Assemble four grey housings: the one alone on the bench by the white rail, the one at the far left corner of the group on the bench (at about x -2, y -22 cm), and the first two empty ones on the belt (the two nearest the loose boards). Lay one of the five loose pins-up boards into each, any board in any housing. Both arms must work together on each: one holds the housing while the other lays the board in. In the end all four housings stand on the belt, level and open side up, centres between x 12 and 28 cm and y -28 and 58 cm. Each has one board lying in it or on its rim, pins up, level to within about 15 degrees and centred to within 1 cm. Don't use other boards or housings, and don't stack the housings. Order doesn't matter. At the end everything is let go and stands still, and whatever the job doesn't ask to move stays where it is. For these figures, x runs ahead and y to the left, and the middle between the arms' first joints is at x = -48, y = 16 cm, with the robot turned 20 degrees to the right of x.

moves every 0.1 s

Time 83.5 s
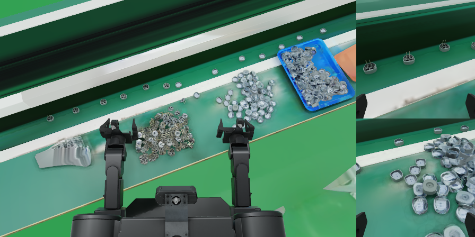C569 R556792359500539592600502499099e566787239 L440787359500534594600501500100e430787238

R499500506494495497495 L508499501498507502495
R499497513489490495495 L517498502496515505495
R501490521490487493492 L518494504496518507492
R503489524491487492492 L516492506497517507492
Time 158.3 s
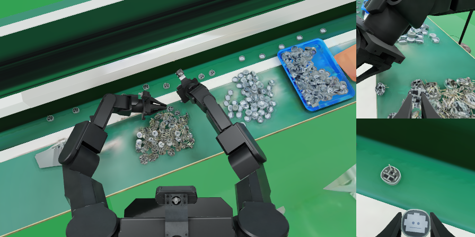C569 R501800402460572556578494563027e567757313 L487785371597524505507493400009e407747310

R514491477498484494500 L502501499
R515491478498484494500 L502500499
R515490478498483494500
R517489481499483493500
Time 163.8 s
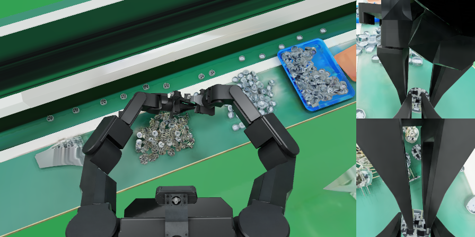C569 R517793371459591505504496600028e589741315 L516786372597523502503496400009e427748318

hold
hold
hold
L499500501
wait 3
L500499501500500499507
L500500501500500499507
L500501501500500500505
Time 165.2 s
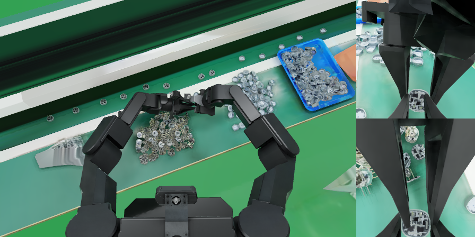C569 R517793371459591505504496600028e589741315 L516786372597522502503496400015e426748317

L483493499499499501500
L477494500497492504500
L474494501496486506500
R500502512501508504500 L482499492495485506500
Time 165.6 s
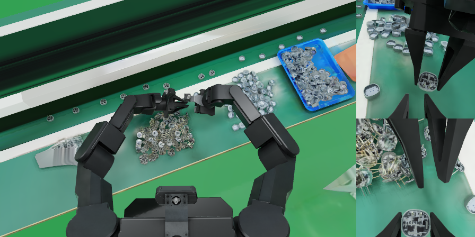C569 R517793371459591505504496600028e589741315 L509786375594531512516491402015e419751313

R500503523503515507500 L491496490495486505500
R503507528503518508500 L495491491496487504508
R502514525501518508500 L493490493496487505508
R500517524500519508500 L492492493496486505505
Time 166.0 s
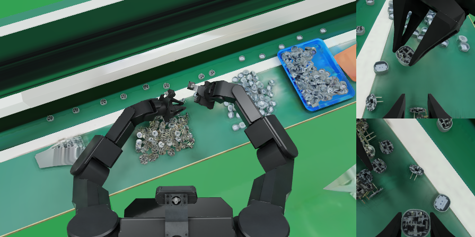C569 R517792384451584524530491595028e588744314 L505788374584544532542484411022e414760302

R498514524501518509500 L492494492496486505500
R499513525502518509500 L493494492495487505500
R501514525501518508500 L493493493495486506500
R500516523500518508500 L493493494496486506500e505515484
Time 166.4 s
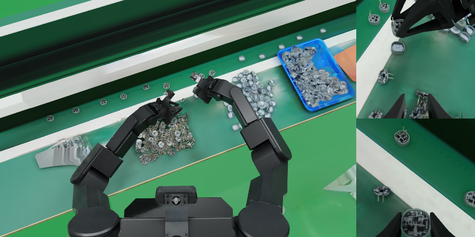C569 R517793396449576541554491584028e584748313 L500789373569557545564482425022e413765296

R500516524501518508500 L496492492496487506500
R499516524501518509500 L501493492495486504500
R500518524500518509500 L501491494496486504500
R497523526500516507500 L499492494496486505500
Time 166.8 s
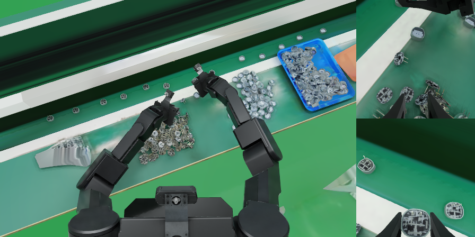C569 R517794407451567556572495569028e579751313 L497790372553567552579483441022e417769292

R494528526499514506500 L499494494495486505500
R490532522497508503500 L500495493495487505500
R490527521498504500500 L501496493495487505500
R498519512498502498500 L500498493494487506500
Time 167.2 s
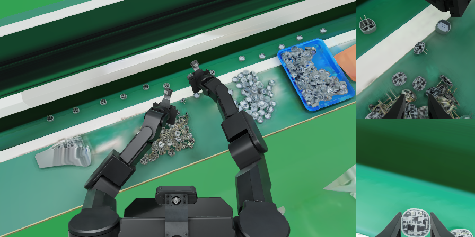C569 R512802417453562563580500560028e566748320 L492790372532576556592488463022e423772292

R503517500496501497500 L501499494494487506500
R504513495497500498500 L501499496495487506500
R504512495 L499500498495486506500
R503510495 L499506505495488506500
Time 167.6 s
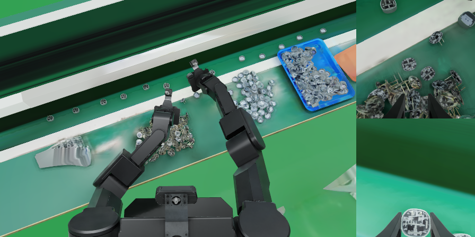C569 R512803418454563562580500560028e564746322 L490791369513584553599495485022e431773294

R503510495 L500512509496491505500
R502508496 L498514508497493505500
R502507497 L499512506498497502500
R501506497 L501509506
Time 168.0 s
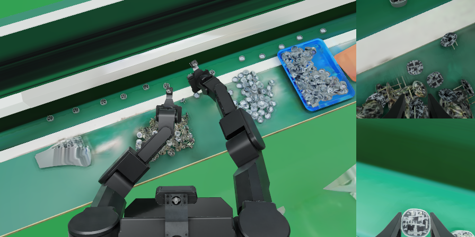C569 R512805418455565561580500560028e564747322 L490796372503586550600500495022e436772297

R501503498 L500506506e498494507
L501505506e498494508
L499503508
R498498501 L496506506
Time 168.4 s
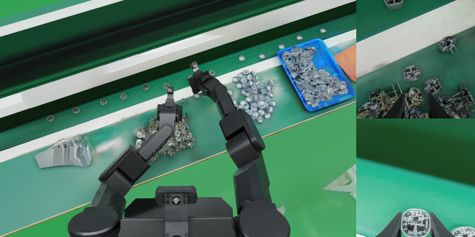C569 R512806417455565561580500560028e564747321 L491798374504586551600499495022e436771298

R499498501 L497507504
R499498501 L497504503
R500497502 L498501502
R499498501
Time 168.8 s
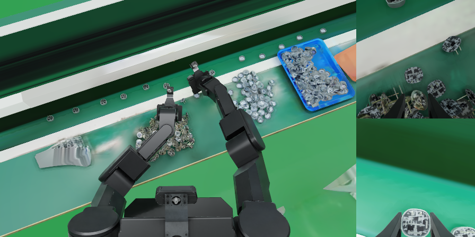C569 R512806417455565561580500560028e564747321 L490799374503586550600500495022e436771298

R500498501
hold
hold
L499499502
hold
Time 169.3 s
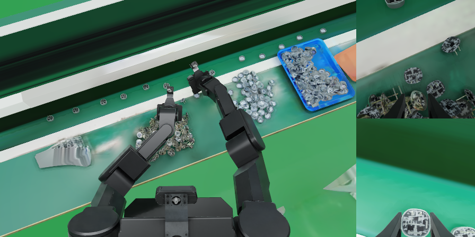C569 R512806417455565561580500560028e564747321 L491799374503586550600499494022e436771298

hold
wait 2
R500503500 L499505504500499500500
R500505500 L499508508500498500500
R501508500 L499511508
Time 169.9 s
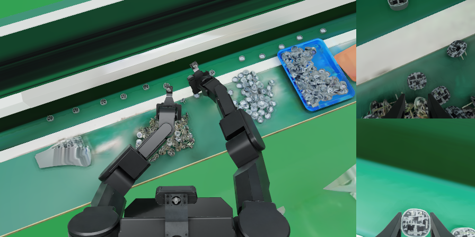C569 R513807417455565561580500560028e564747321 L490802376502586551600500496022e436770299

R501509499 L502507506
R498506500 L503505504
R497502501 L502505504
R497503502 L502505504
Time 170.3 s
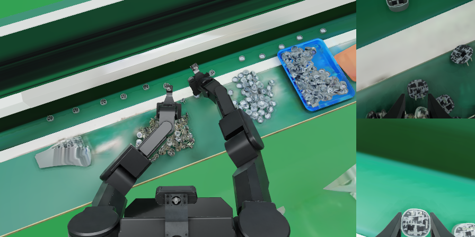C569 R513809416455565561580500559028e563747322 L489804378502586551600500496022e437770299

R498504502 L503505504
R498503501 L503504503
R498501500 L503503503
L503501501e502497504
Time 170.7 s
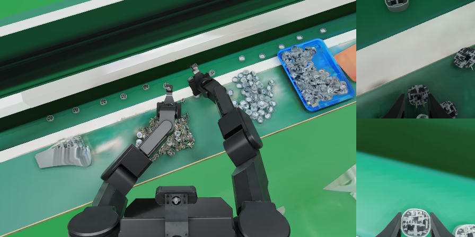C569 R513810417455565561580500559028e561746322 L489806379502587550600500496023e438770300

L503500501
L502498501
hold
L500501499
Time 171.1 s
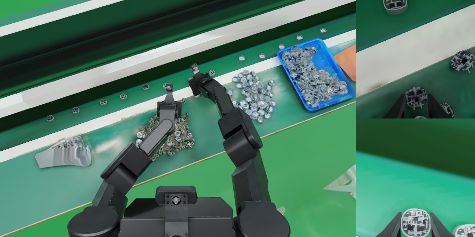C569 R513810417455565561580500559028e561746322 L490805380503586550600499496023e438769300

L501501498
hold
hold
hold
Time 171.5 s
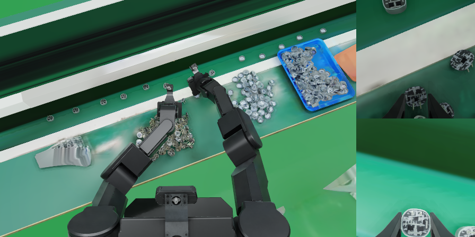C569 R513810417455565561580500560028e561746323 L490805380503586550600499496023e438769301

hold
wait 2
R501500500500500500514 L500500500500499500495
R501500500500500500513 L500500500500499500495
R501500500500500500510 L501500500500500500492
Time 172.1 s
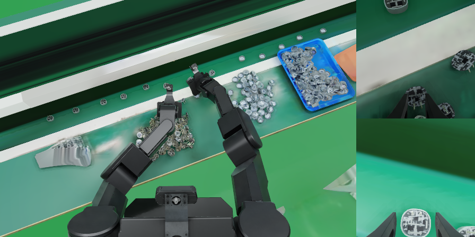C569 R513810417455565561580500560039e561746323 L490805380502586550600499497017e438769301

L501500500500500500493
L501500500500500500494
L501500500500500500495
hold
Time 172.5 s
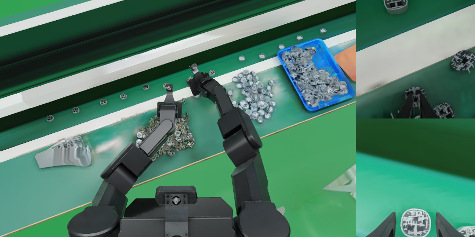C569 R513810417455565561580500560039e561746323 L490805380502586551600499497005e438769301

hold
L500500500500500501505
L500500500500500501505
L500501500500500500505
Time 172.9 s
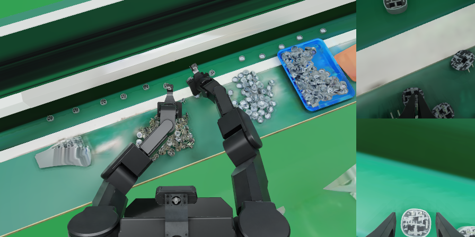C569 R513810417455565561580500560039e562746322 L490805380502586551600500497003e438769301

R505486494 L500490500
R509472487 L500479500
R513462475501498500509 L501468503
R518467464497498496509 L502460506504501499500
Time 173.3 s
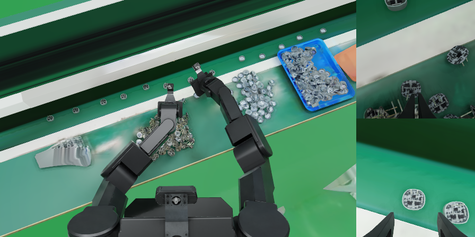C569 R519803410460572556580498560045e572751316 L491801378501588547600500497003e438768302

R512470463497496496506 L499464506504502499500
R506471467498495497500 L496472504504503499500
R507476469497496497500 L494477502504503499500
R508489471496497496500 L494480500507509496500
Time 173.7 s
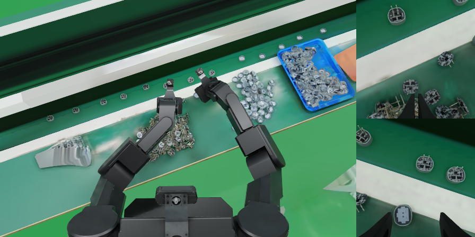C569 R522796398463579549577497563048e582755308 L491793379504587549600499495003e436766304

R509501473495498494500 L495482499510515493500e466498493
R499513487497498497500 L490487496509516493500e461500488
R491519501 L488494494509516494500
R494517502 L494497491508516492500
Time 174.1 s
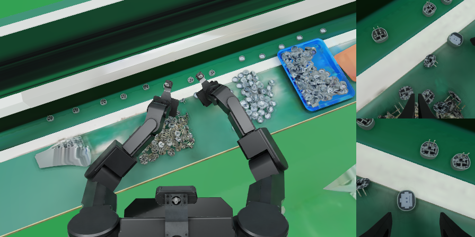C569 R524799394466582546576495565048e584756306 L492788378528578556594491467003e423766300

R497513498497501500500 L491495492508515493500
R496501499 L488494495508514493500
R496500499 L489493496508514493500
R496500499 L490495494508515494500
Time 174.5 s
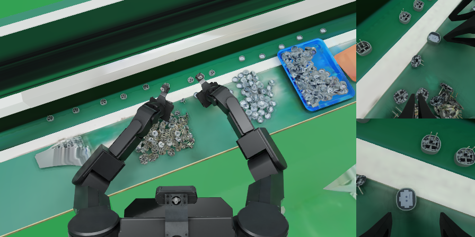C569 R524801394467583545576495565048e584756307 L492786376549567555582486444003e413765295

R496500499 L489497495508515494500
R496500500 L488499496507514494500
R498500500 L486502497507514494500
R500501499 L485502498507514495500
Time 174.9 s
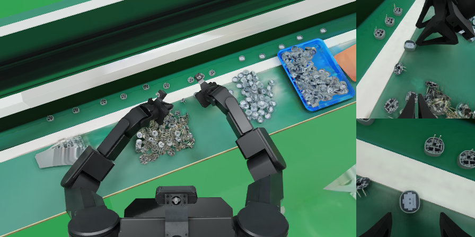C569 R523801394466583545576496565048e583756307 L492784372570553548563486423003e405762293

L484503500506513496500
L486499502507513495500
L488499502507514495500
L487502500506514495500
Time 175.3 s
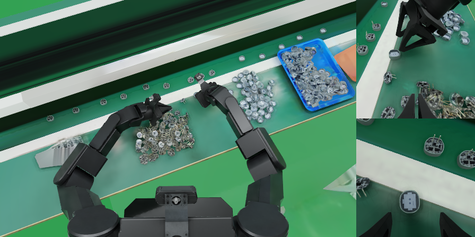C569 R523801394466583545576496565048e583756307 L492783369585540535542490410003e401757295

L486502502507513495500
L486503502507513496500
L486502502507514496500
L487501502507514496500
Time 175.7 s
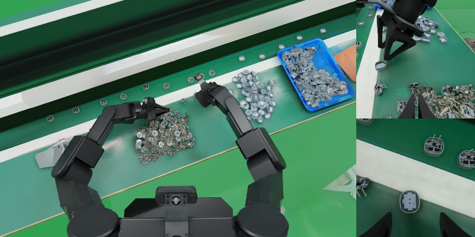C569 R523801394466583545576496565048e583756307 L489783367594529517519498402003e401752300

L490499503506513495500
L495500504503507497500
L500499505
hold
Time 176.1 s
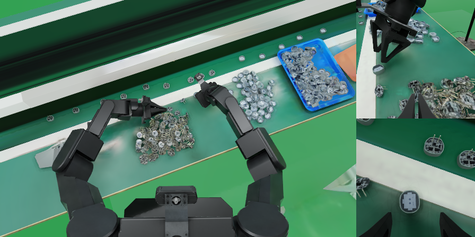C569 R523801394466583545576496565048e583756307 L487783367596525510510502400003e402749304

L500498500
L500498500
L500498500
hold
hold
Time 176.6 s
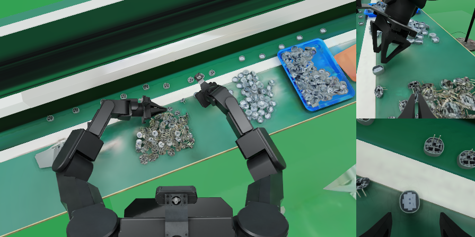C569 R523801394466583545576496565048e583756307 L487783367596525510510502400003e402749304

hold
L501500501497493504520
L501501502494486507520
L502503493494487507512
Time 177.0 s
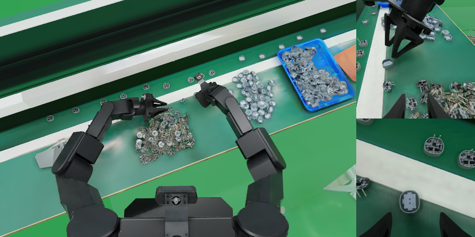C569 R523801394466583545576496565048e583756307 L488784370592533521524496403022e401751301

L499506491492486507500
L500500495493485507500
L502496495494486507500
L503496493494486506500
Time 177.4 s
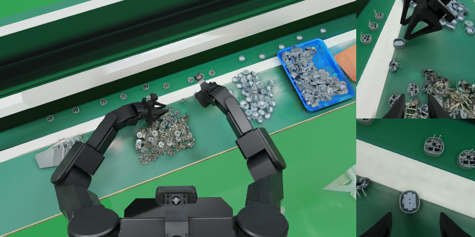C569 R523801394466583545576496565048e583756307 L487787370580548537547489413023e400757295

L502497494494486506500
L505497493494486506500
L507495495494486506500
L512494494494487505500
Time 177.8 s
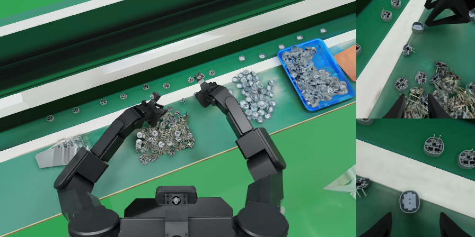C569 R523801394466583545576496565048e583756307 L485788370563562547568486428023e402761291

L510495495494486505500
L508497495494485506500
L508497495494486506500
L510497496494486505500
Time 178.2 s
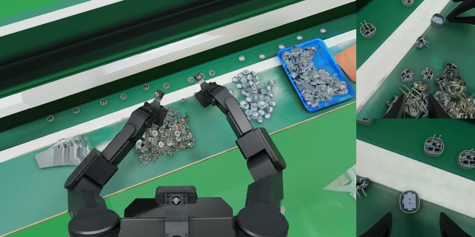C569 R523801394466583545576496565048e583756307 L485789371543573553585488448023e409765292

L509499497493486506500e529513503
L510501496493486506500e530511506
L510500498493485505500
L506503499493485507500
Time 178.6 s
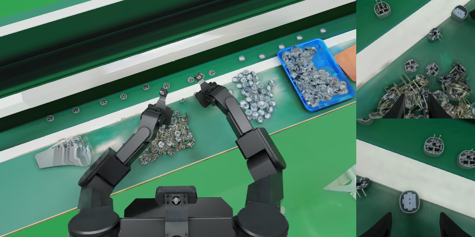C569 R523801394466583545576496565048e583756307 L486790369522583551595493470023e420769295

L507502502493485507500
L507508507493488506500
L505514510495490505500
L499516509496491505500
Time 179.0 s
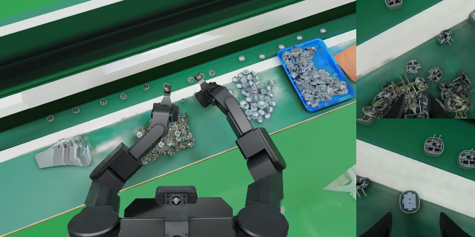C569 R523801394466583545576496565048e583756307 L488793371508588547599498487023e429768300

L500515506497496503500e505493511
L500510507e500492510
L497507507
L492508507
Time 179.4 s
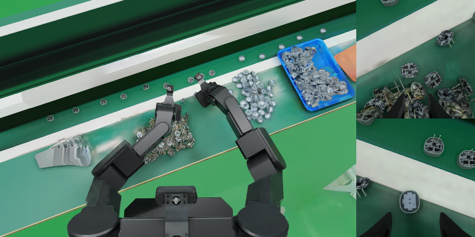C569 R523801394466583545576496565048e583756307 L490796373507589546599498488023e431766302

L493509506
L495509506
L497508505
L497505503e498495505
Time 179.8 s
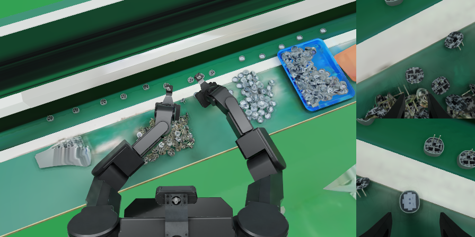C569 R523801394466583545576496565048e583756307 L489800374506589545599499489023e431766303

L499501502e498495505
L497498503
L494500503
L494501502
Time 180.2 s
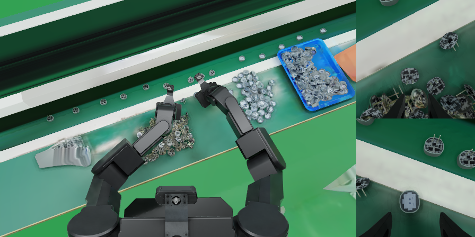C569 R523801394466583545576496565048e583756307 L490799374507589545599498488023e431765304

L494501502
L494501501
L496501501
L498500501
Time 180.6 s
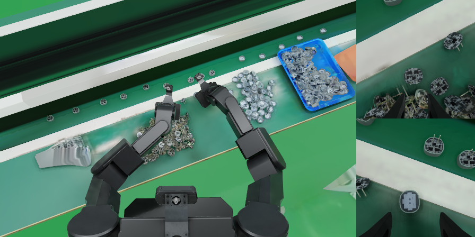C569 R523801394466583545576496565048e583756307 L489799375506589545599499489023e430765304

hold
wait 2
R496503501497500500500 L499505503
R493506501495500500500 L499510506500499500500
R491508501495500500500 L500513505
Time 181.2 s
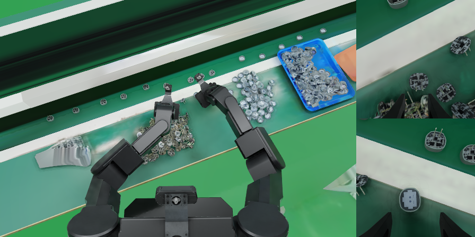C569 R523803393467584542576497565048e582756307 L488801376504588547599501490023e430765304

R490504502497500500500 L502509502
R493504503 L506506501
R495506503 L509506501
R495508504 L509507502
